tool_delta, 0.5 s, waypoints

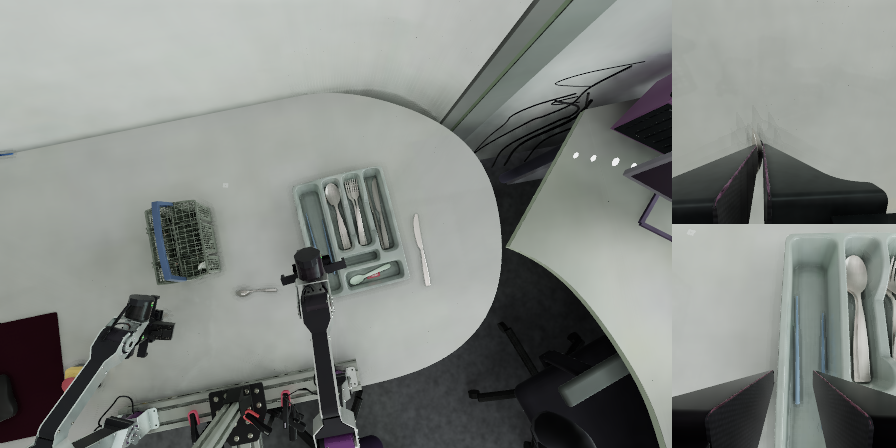R -61 943 3, -9 90 42, 96 -3 28, 29. L -522 1052 -174, -12 99 4, -16 2 -99, 0. Camera 1094, 0 99 10, 100 0 0

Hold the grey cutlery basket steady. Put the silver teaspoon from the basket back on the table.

R508558520498490503499 L503502521498499500500
